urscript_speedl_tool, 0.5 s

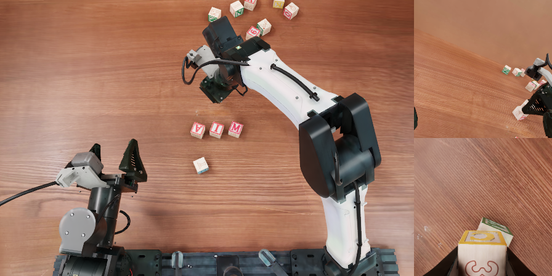R 7 729 369, -27 94 21, 66 3 75, 30. L -199 606 174, 6 9 99, 92 -39 -3, 91. Camera 783, -2 95 30, 100 2 0

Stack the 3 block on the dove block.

speedl(in_tool([-0.001, 0.000, 0.001, 0.00, 0.00, -0.01]), a=5) # right
rq_move(185) # right
speedl(in_tool([0.000, 0.000, 0.000, 0.00, 0.00, 0.00]), a=5) # left
rq_move(0) # left
